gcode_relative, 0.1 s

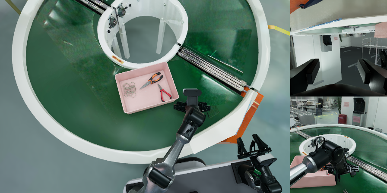R 191 -293 119, 99 4 -16, -3 100 6, 71. L 404 -52 145, 41 -26 -87, 25 95 -16, 70. Camera 246 211 996, 27 -5 -96, -18 -98 0

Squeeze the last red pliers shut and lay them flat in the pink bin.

T2 G91 G1 X-9.7 Y-5.7 Z-7.0 A0.1 B-0.1 C3.9 S70.7
